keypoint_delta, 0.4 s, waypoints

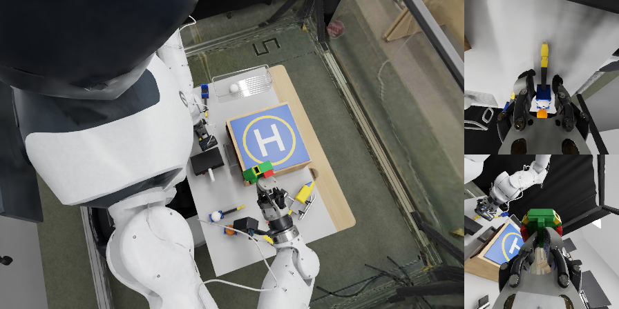R 81 717 126, -39 -13 91, 52 -85 10, 10. L -155 1053 391, 1 100 1, -87 2 -50, 33. Camera 1072, 0 96 27, 100 0 0

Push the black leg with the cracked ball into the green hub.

R500500500505492501495509499 L500503501528500515471501482
